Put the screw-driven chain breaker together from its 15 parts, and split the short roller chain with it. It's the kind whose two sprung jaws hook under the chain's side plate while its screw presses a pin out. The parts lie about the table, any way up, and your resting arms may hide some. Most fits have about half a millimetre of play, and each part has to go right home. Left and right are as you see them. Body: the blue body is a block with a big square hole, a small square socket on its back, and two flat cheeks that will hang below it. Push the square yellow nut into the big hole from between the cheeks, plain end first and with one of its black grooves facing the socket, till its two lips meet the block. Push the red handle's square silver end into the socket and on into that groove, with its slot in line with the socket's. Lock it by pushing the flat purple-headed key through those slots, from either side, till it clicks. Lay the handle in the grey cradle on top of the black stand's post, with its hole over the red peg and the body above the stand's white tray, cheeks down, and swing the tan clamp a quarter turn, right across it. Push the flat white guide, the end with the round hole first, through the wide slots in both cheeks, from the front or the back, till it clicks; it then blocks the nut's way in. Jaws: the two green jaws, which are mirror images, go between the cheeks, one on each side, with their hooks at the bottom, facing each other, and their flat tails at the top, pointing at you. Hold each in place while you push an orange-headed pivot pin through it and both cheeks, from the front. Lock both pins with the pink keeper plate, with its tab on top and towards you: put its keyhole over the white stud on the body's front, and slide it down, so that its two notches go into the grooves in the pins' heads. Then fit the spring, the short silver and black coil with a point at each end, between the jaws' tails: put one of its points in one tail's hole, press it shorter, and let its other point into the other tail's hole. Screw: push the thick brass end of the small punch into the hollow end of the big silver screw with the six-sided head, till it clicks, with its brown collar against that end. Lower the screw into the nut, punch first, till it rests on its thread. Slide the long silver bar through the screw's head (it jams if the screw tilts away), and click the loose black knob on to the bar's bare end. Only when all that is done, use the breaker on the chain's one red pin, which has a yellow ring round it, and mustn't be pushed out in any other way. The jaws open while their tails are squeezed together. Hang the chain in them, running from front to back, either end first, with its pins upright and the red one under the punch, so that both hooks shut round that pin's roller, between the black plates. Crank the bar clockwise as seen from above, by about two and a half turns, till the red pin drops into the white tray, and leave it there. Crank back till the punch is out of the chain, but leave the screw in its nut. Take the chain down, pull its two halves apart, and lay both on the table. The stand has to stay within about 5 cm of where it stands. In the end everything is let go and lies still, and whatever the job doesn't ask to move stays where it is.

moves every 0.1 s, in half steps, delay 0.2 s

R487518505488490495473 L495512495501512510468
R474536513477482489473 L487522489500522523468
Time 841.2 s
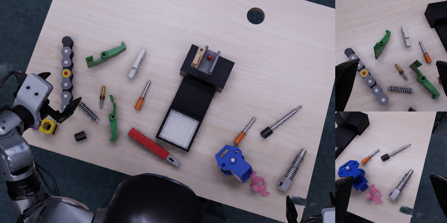C581 R570714242491558581600504508082e538699181 L445717300552558563578499437082e434706232

R463550518469474483485 L484530485500532531481
R461552516467472484500e531480492 L482530486502532531500
R460554514466472482500e538480496 L482532486502534531500e465470484
R460554514467474484500 L482532486502534531500e464468487
R458554515467474486500 L486530485499534529500
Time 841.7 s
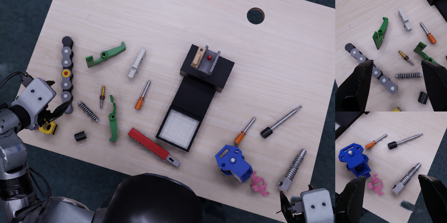C581 R565722245486572568597498522056e542697182 L441723297551567554565511425050e430703230

R461554516467474484500 L488528486501534527500
R462554514467474484500 L482530486499534529500
R462554512467476484500 L478532485498534532500
R465554507467478484500 L478532485496532532500e474470504
R468552506467478484500 L477532483496532532500e475470506
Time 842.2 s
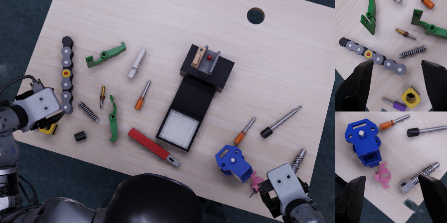C581 R556733249484588545590494543056e551695188 L438730293546579540539522411050e424698228

R468552504467478484500 L477534483495532530500
R470552503467478484500 L478534485495532528500
R472552503467478484500 L474534486493532531500
R474550503467478484500 L473534484491532531500
R480542501472482487500 L473534484489530532500
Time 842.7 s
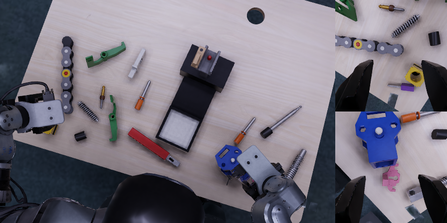C581 R548744253488597522580496560056e557696203 L433738289535590526511524403050e420693230

R483536498476486487500 L473534482489530532500
R493520498487492491500 L471534485487528530500
R499508502495496495500 L471532485488526528500
R503500503 L479522491491518521500
R504498507 L481518490492514518500
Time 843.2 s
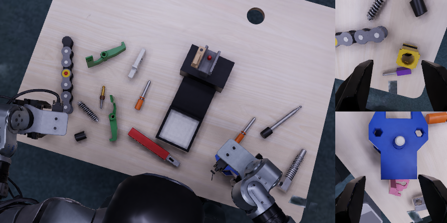C581 R544751253494600504572501570056e557697214 L428746285517598511483514402050e419690234

R502496508 L484514496494512516500
R502496508 L482514494493512514500
R502496508 L484512496495510512500
R502496508 L487508497496506509500
R502496508 L490504501496506509500
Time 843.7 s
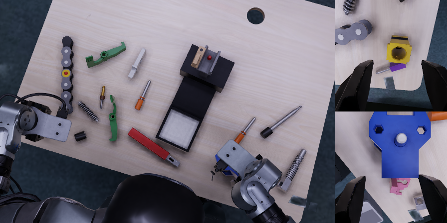C581 R544751253495600503572502569056e557697214 L425750283506600503471505404050e419690236

R502496508 L488504501498504509500
R502496508 L485506500496506509500
R502496508 L487506499496504509500
R501496506 L490502501498504507500
R501498504 L492498502
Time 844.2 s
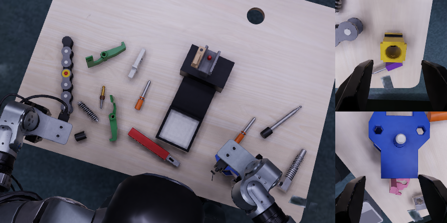C581 R544751253495600504572501570056e557697215 L424752282501600499466500406050e419690238

L493496504
L493496504
L493496504
L493496506
L493496506
L495496505
L495494505
L495494505
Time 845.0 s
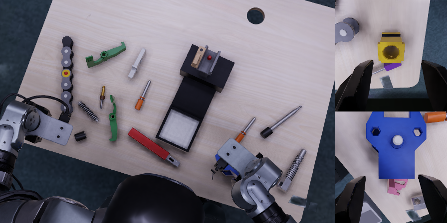C581 R544751254495600504572500570056e557697215 L423753281499600498465498406050e419690238

L495494505
L495494505
L495494505
L495496505
L495496505
L495496505
L495496505
L495496505
L497496505
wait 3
